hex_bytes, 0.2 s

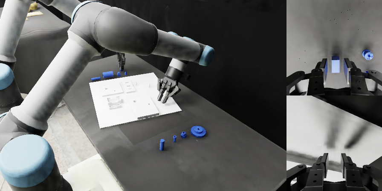R 93 625 866, -41 82 -40, 69 0 -72, 20. L -132 625 1202, 0 100 1, 31 1 -95, 26. Camera 660, 0 57 82, 100 0 0

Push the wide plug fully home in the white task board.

800800800800800800C257FE800803800800800B21
